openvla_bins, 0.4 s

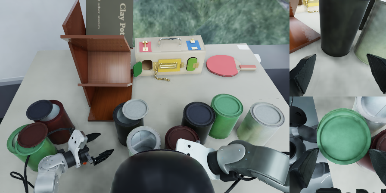R 89 191 506, -61 41 68, 22 -74 63, 79. L -135 154 666, 77 -29 56, 62 50 -60, 81. Camera 674, -3 -65 -76

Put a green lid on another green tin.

128 128 128 128 128 128 237 128 128 128 128 128 128 255
